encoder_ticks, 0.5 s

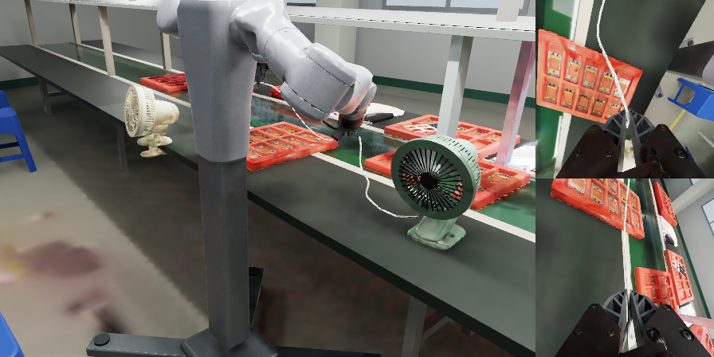R joints 31 25 -60 -137 -5 10 30, 314 -195 184, 58 46 -68, 78 -8 62, 2. L joints -67 -59 62 -131 -104 57 -21, 247 169 285, -7 11 -99, -93 -38 2, 3. Camera -651 -1021 577, 57 72 -40, 78 -62 0
2396,2336,1366,490,1987,2167,2390,2,1288,1373,2757,553,859,2691,1804,3

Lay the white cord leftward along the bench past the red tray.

2373,2322,1355,468,1974,2168,2413,0,1248,1327,2838,553,998,2624,1670,0
